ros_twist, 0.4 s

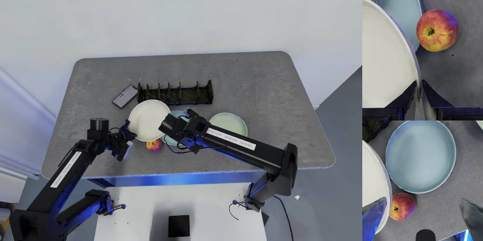R 238 -14 188, 46 11 -88, -49 -80 -36, 85. L 268 183 128, 47 -52 -71, -52 49 -70, 5. Camera -96 -18 889, 49 0 -87, -3 -100 -1

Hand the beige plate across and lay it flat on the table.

right_twist: {linear: {x: -0.010, y: 0.078, z: -0.048}, angular: {x: -0.25, y: -0.02, z: 0.21}}
right_gripper: {position: 0.090}
left_twist: {linear: {x: -0.020, y: 0.135, z: -0.029}, angular: {x: 0.12, y: 0.09, z: 0.23}}
left_gripper: {position: 0.000}
